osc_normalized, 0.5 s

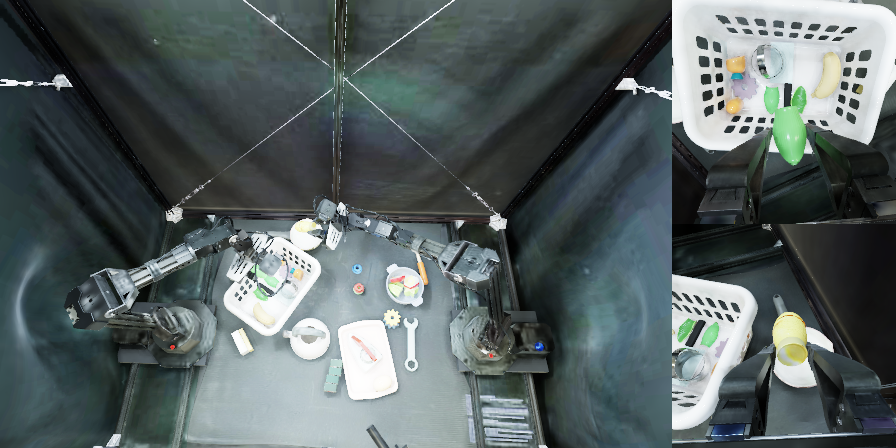R 318 75 145, 23 81 -54, 96 -28 -2, 29. L 158 224 173, -10 -21 -97, -90 44 -1, 33. Camera -228 1 1248, 45 0 -89, 2 -100 1

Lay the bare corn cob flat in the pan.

[0.055, 0.042, -0.289, 0.007, -0.007, -0.017, 1.00, 0.016, 0.017, -0.366, 0.165, -0.107, -0.105, 0.08]
